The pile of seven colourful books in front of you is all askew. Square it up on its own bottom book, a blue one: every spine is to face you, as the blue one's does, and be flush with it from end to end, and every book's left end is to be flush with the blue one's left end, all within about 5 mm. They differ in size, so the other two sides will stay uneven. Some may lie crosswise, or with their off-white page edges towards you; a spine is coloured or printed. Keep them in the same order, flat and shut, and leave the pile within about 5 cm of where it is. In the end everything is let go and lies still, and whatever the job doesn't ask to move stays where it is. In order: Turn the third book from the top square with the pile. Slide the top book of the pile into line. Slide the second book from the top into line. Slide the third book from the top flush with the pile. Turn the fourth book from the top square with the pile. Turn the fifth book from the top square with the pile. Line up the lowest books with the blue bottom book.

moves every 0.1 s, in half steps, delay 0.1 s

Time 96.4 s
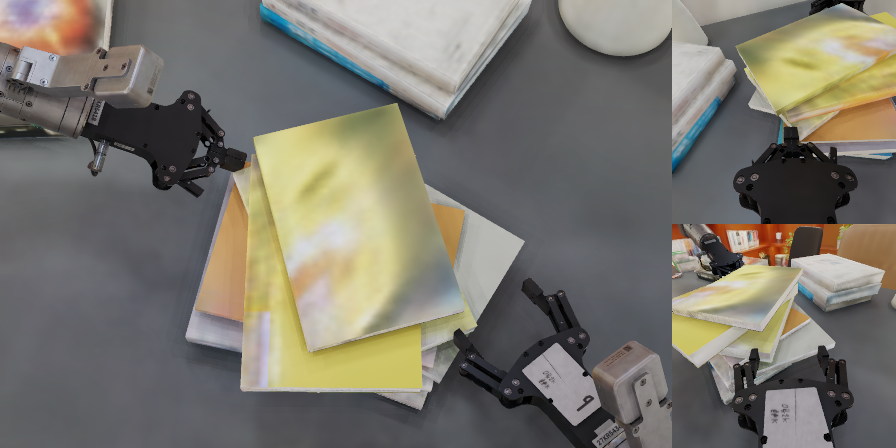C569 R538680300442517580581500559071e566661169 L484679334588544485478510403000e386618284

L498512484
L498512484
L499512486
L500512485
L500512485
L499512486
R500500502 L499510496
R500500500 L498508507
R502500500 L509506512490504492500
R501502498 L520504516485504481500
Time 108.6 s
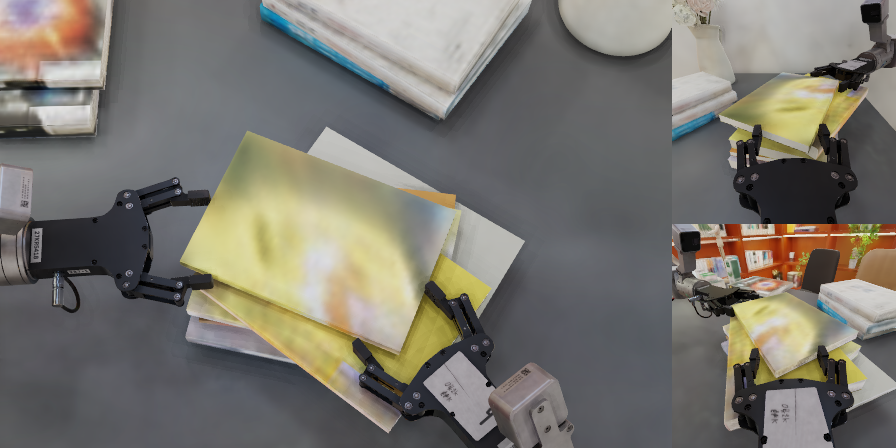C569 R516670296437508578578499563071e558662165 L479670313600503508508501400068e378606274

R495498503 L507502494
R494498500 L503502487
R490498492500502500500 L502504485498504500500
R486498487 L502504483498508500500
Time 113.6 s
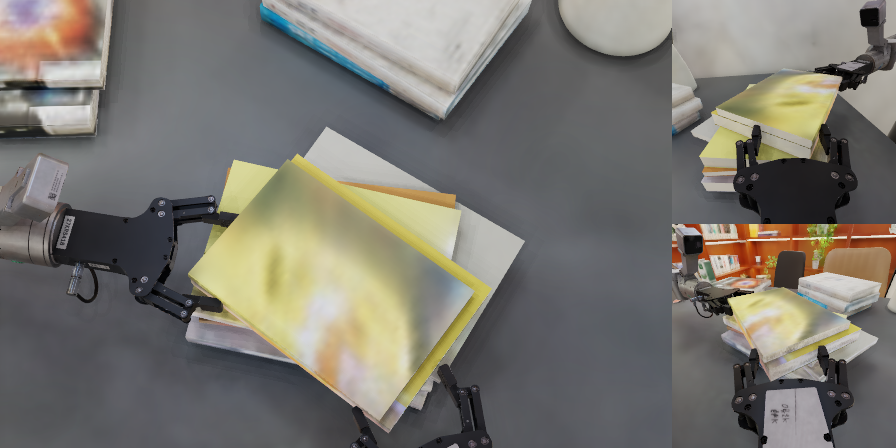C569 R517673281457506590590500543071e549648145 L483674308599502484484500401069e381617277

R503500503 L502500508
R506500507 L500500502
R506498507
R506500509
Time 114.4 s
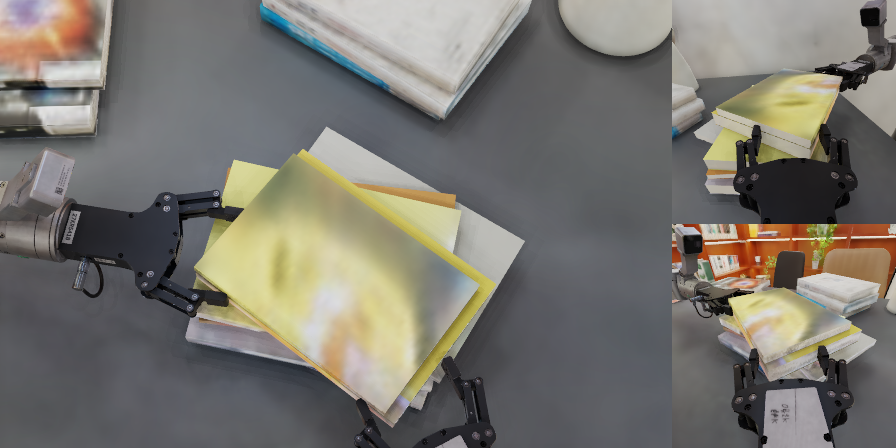C569 R518673283457506590590499543071e549649147 L484674310599502484484500401069e382617277

R490498500 L503502489
R488498501 L503502487
R488498501500494500500 L497502480500494500500
R488496503500488500500 L494502475500490500500
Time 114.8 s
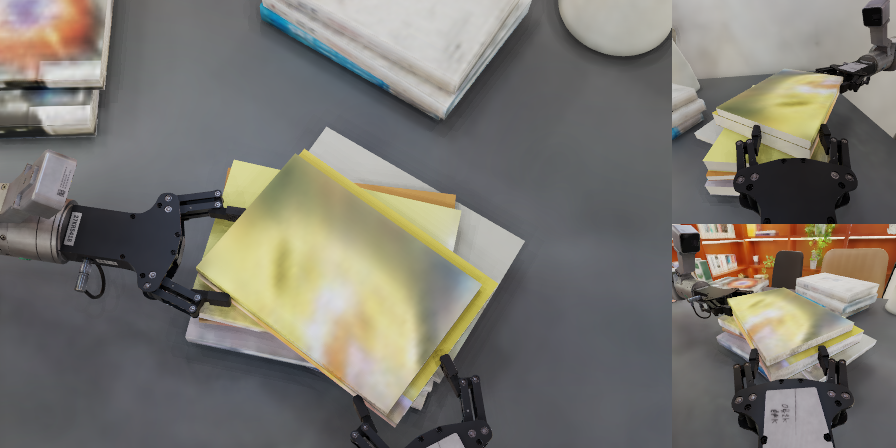C569 R517673283458506590591499542071e549650147 L484674310599503487487501401070e381616277

R492498510500478500500 L490502469498486500500
R495498514500472500500 L487502466498482500500
R499498519501470498500 L486502460498478499500
R499498521501470498500 L487502458496476499500
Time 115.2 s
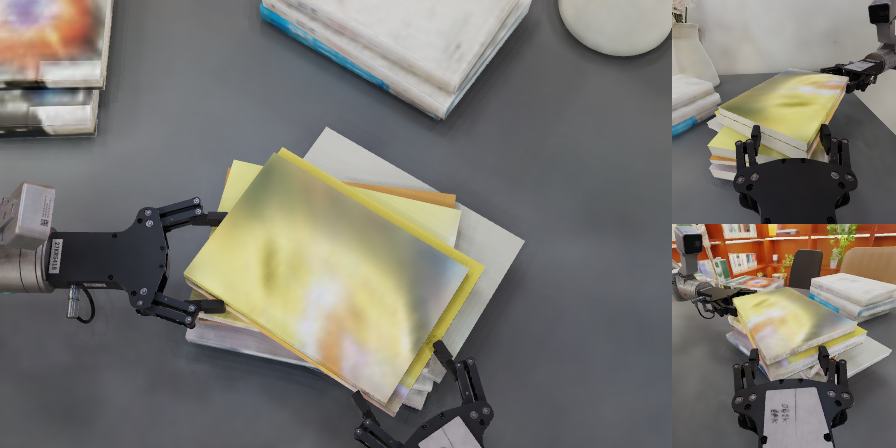C569 R517673285445506583583500555072e555654153 L481674308600503502502503400070e379610275

R498498517502478500500 L492502461496486499500
R498498515502480500500 L495502462496488499500
R493498514500476500500 L496504466498484500500
R493498512500482500500 L496504468496490501500
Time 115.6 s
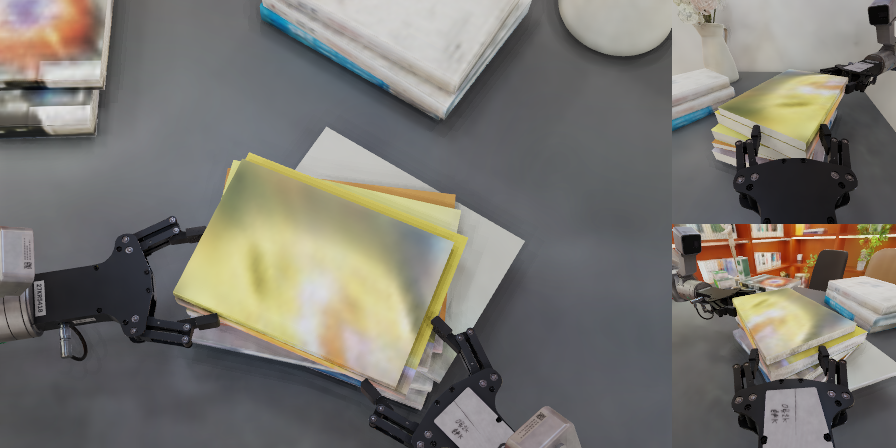C569 R517673289432506573573500568072e563658162 L479673305598502519519503402070e377606273

R492498508502486500500 L499502471496494499500
R489498507500486500500 L499502473498494499500
R495498505500490500500 L499502482
R500500502 L497504488
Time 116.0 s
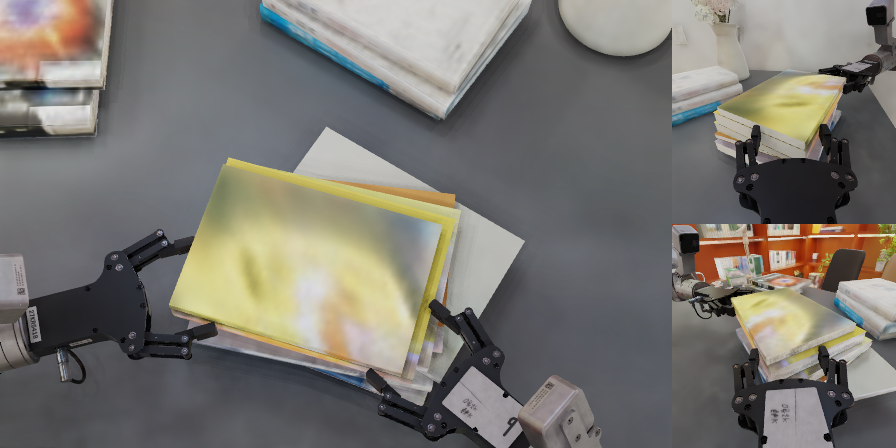C569 R518673292426507567567499574072e567661168 L478673303596502527527502404070e377605273

R504500499 L497504495
R504500501 L496504499
R508500500 L496502501
R510500500
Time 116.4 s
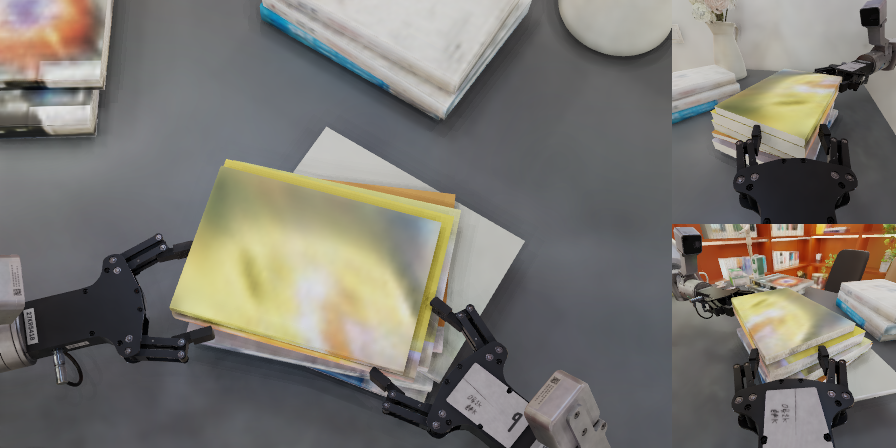C569 R519673292425506566566499575071e568661170 L477674302597502525525501403069e377605273

R510500500 L499500502
R508500500 L499502502
R510500500 L497502503
R510500500 L497502503
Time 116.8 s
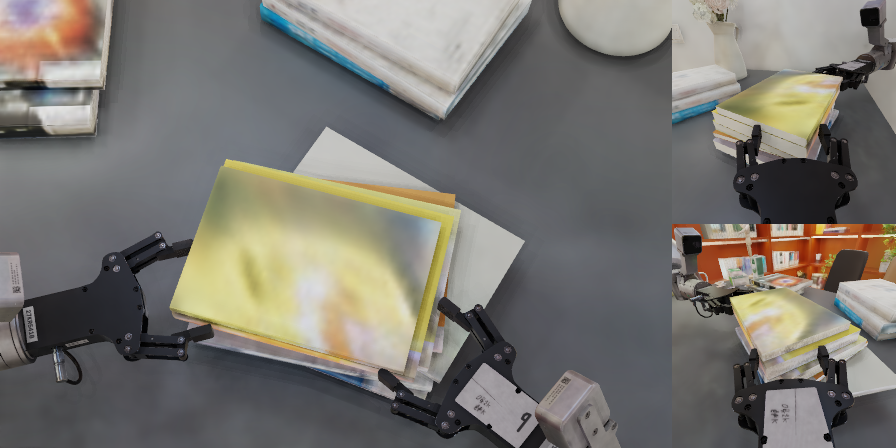C569 R520673292425506566566500575071e569661170 L477674303597502525525501403069e377605273

R510502500 L499500502
R511502501 L499500504
R509500502
R507500504 L500500506
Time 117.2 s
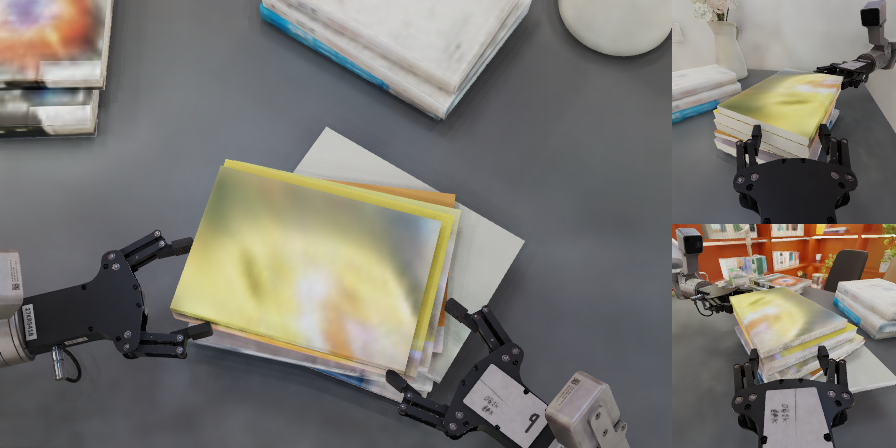C569 R522673292425506565566500575071e569660170 L477674303597502525525501403069e377605273

R505500505 L500500508
R506500507500504500500 L500500508500502502500
R503500505 L500502506
L499500504
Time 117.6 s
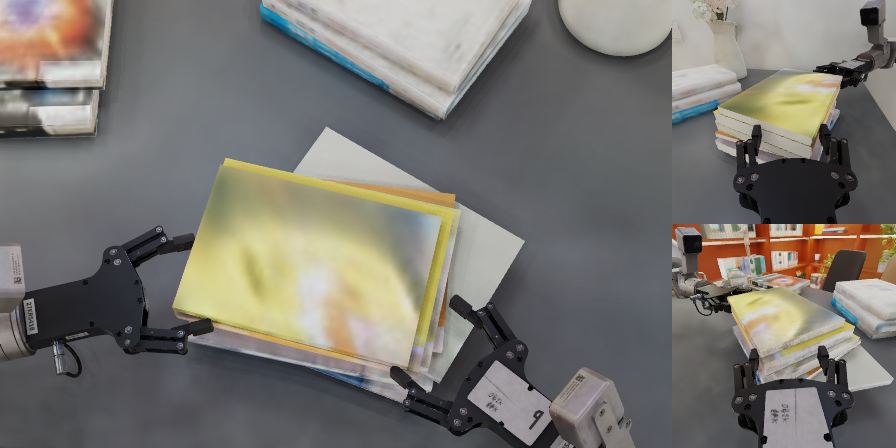C569 R523673292425506566566499575071e569660170 L477674304597502524524501403069e377604273

L499502502
L499502502
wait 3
R495506497497504497500 L500506498
R490510494494510493500 L503512495499498502500
R490518492492512494500 L502520493
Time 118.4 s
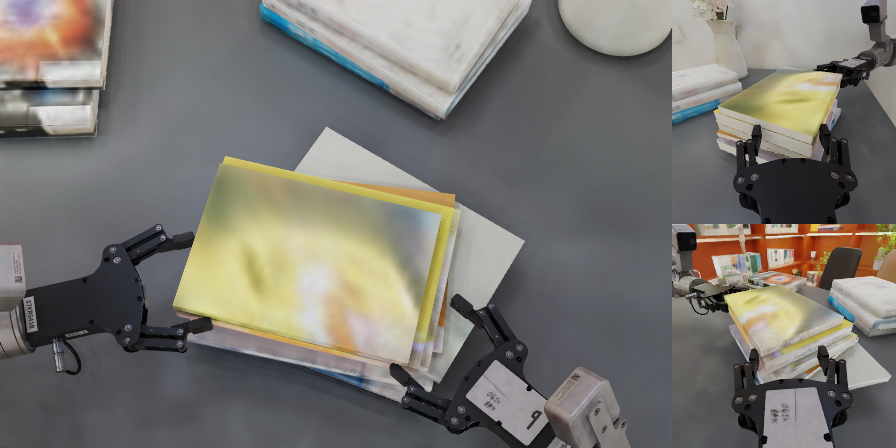C569 R523674293428509569569499572071e569660169 L477674305597503524524502403069e377605273

R490524492492510494500 L502528493497500503500
R493524496495506495500 L500528494
R495510503 L502514500
R501502512 L505506505
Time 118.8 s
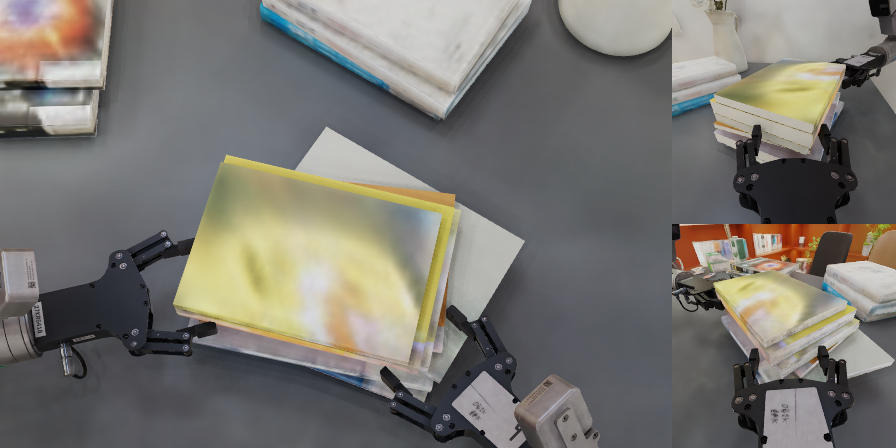C569 R521678292433515573574499568071e566659166 L477679305597505525525501403069e377608273

R504500516 L507500511
R504498516 L506498515
R500500508 L504498516
R498500499 L503498514
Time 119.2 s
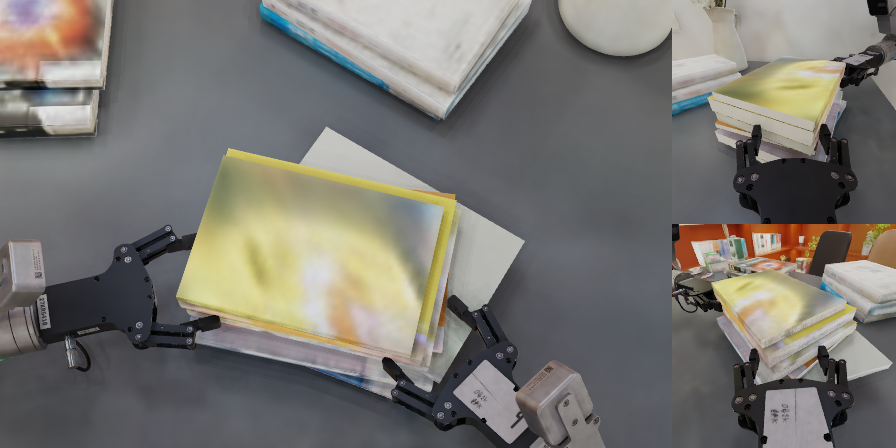C569 R522678295433515573574499568071e566660168 L478679307597505524524500403069e378609273

R499500502 L502500508
R502500508 L502500501
R502498510 L501498498
R505498511 L501498496
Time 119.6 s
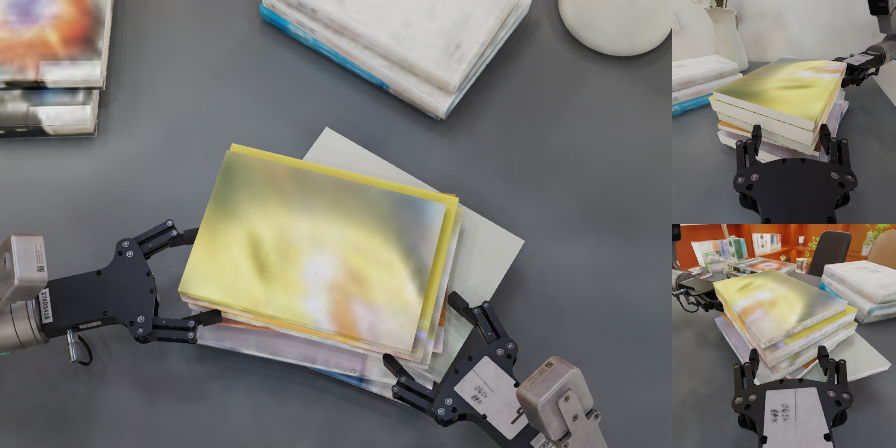C569 R522678296433515573573499568071e566661169 L478679308597505524524501403069e378609273

R506500515 L501500496
R505500521 L500500494
R502500510500496500500 L501508496491496498500
R500500498500492500500 L501516498483490496500
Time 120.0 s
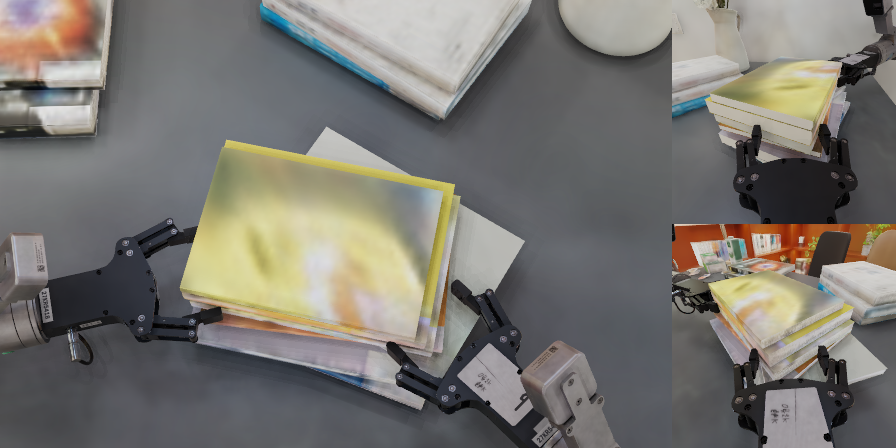C569 R523678298433515572573499568071e567662171 L478679308597505526526500403069e378609273

R493500498 L506514492487494497500
R490500500 L509508494
R486500501 L507502494
R486498503 L507500494
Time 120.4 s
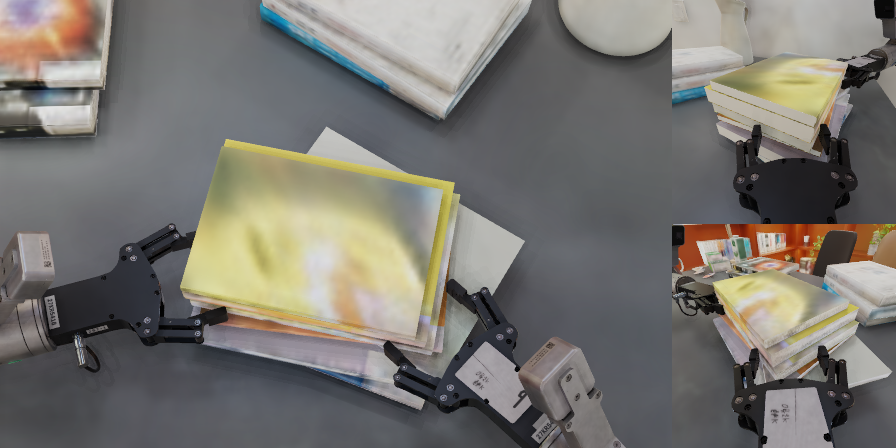C569 R522679298431515570571499570071e568662172 L479681308596506529529494405069e378611273

R483496498 L510500489
R480494493 L511500485e498510490
R478494487 L509500477e497508488
R477494483500492502500 L507500469498498499500
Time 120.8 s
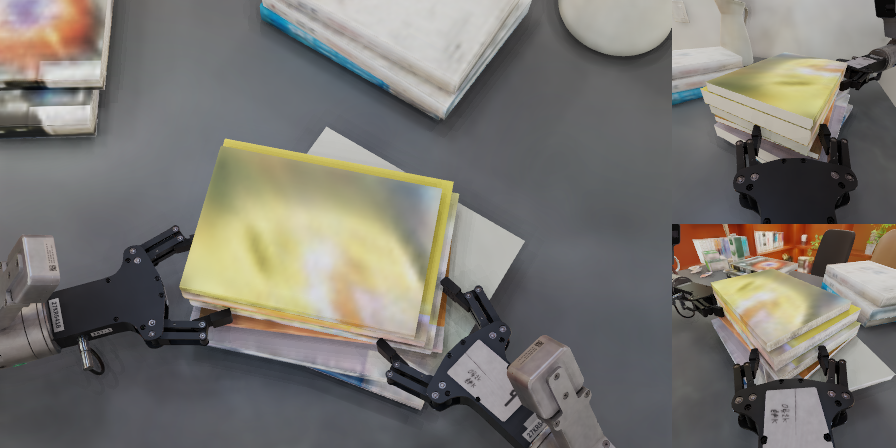C569 R521679298432516572572499569071e567662172 L479681308595506530530494405070e378611272

R481494480500488502500 L507500461498496499500
R483494480500486502500 L507500455498496499500
R485494481500484502500 L509500452497498497500
R485494483500484502500 L511500452497498497500
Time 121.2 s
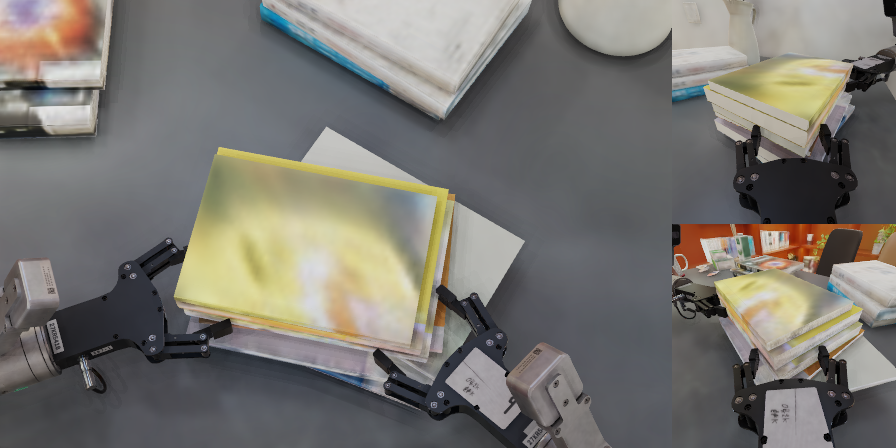C569 R520679296429516568569499572072e568662172 L479681305593506537537495407070e377611271

R486494487500490502500 L513498460
R486494487502492501500 L511498462498504499500
R484494487500490502500 L511498462498502499500
R490496492500492502500 L508498473
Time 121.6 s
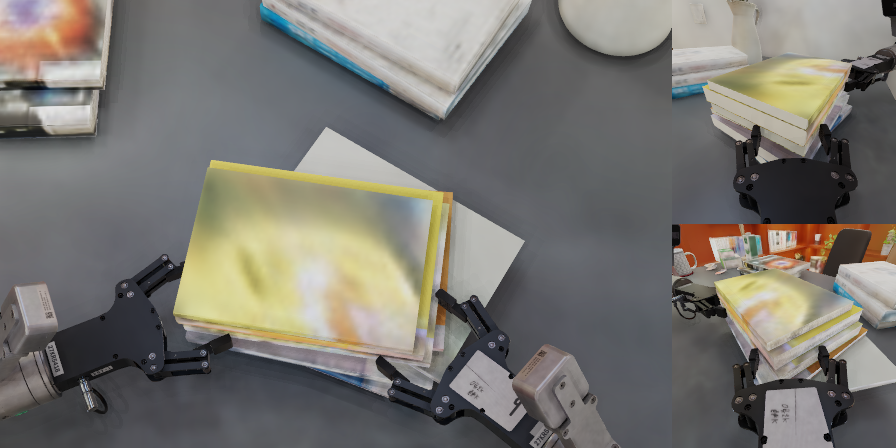C569 R520679295426516566566499575072e570662173 L479681302591505540540495409070e377612270

R495496497500494502500 L504498484498506499500
R500498500500494502500 L501500489498506499500
R502498501 L500500494
R505498503 L498500499
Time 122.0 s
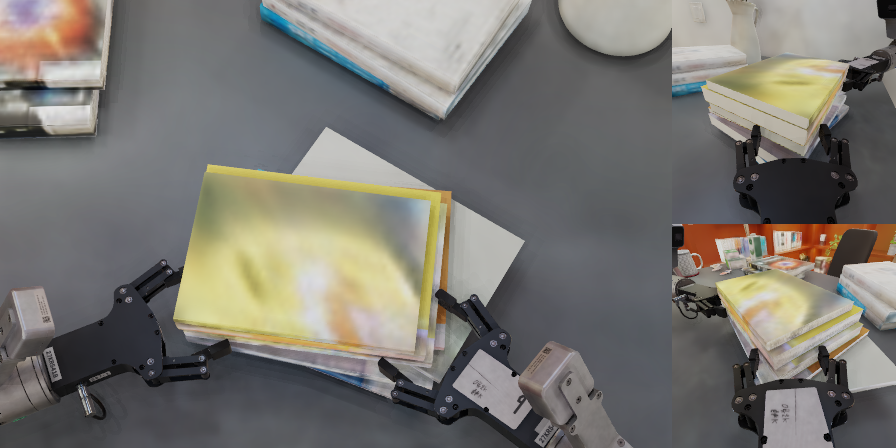C569 R520678295424515563564500577072e570662174 L479681301592505539540494408070e377611270

R507500504 L496500501
R505502503
R507500502 L498500500
R508500500 L498500500
